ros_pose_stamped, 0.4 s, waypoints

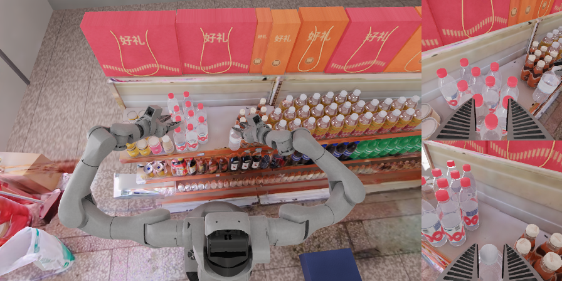R 539 -93 212, 63 43 -64, 57 -82 1, 40. L 519 216 307, 63 -44 -64, -57 -82 0, 52. Camera -140 42 1267, 50 0 -87, -1 -100 -1
right_pose: {position: {x: 0.5394, y: -0.0933, z: 0.2116}, orientation: {x: -0.864, y: -0.273, z: -0.405, w: 0.123}}
right_gripper: {position: 0.0404}
left_pose: {position: {x: 0.5187, y: 0.2160, z: 0.3066}, orientation: {x: 0.864, y: -0.271, z: 0.405, w: 0.128}}
left_gripper: {position: 0.0524}

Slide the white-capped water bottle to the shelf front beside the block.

right_pose: {position: {x: 0.5405, y: -0.0903, z: 0.2022}, orientation: {x: -0.864, y: -0.274, z: -0.404, w: 0.126}}
right_gripper: {position: 0.0183}
left_pose: {position: {x: 0.5186, y: 0.2158, z: 0.3067}, orientation: {x: 0.864, y: -0.271, z: 0.405, w: 0.129}}
left_gripper: {position: 0.0538}
